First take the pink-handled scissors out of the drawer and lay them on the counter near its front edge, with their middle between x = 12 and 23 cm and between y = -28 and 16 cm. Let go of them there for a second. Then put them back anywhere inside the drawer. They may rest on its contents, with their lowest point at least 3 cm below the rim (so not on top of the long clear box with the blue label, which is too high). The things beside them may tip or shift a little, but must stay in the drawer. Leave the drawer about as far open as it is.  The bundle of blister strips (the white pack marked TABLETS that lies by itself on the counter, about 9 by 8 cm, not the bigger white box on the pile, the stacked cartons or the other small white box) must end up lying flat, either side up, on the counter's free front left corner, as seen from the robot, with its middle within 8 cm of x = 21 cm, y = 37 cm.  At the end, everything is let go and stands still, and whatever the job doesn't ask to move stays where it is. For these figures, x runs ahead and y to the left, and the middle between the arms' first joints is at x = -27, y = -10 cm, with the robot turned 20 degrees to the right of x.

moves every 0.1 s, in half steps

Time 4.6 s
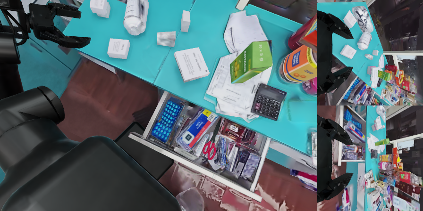C579 R599617187532559574592500460103e517628128 L446618345575558532539500408103e384628265

R491520516499500501500
R480542531497498503500
R463572555494496505490
R454590568491496508490
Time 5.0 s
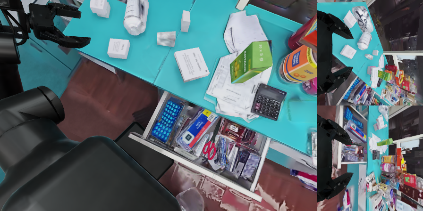C579 R595627195532561572592500460100e512630130 L446618345575558532539500408103e384628265

R443598580492496509484e444502507
R442602582492496509488
R438604580492494512486
R439604582492492512491
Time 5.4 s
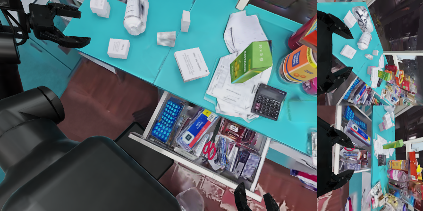C579 R586647210527567569592503461083e503630132 L446618345575558532539500408103e384628265

R442604582492494509487
R442606582492494509491
R448600574492496512489
R455592564492498512492
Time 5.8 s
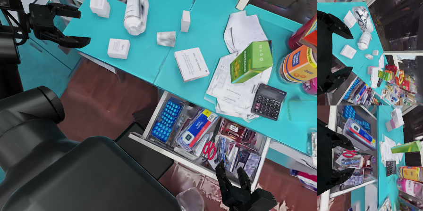C579 R577667225522573565592506462071e502632134 L446618345575558532539500408103e384628265

R467582559494500511491e527518521
R470580556494502514493e530522527
R479572546492502512493
R482562546495502510495
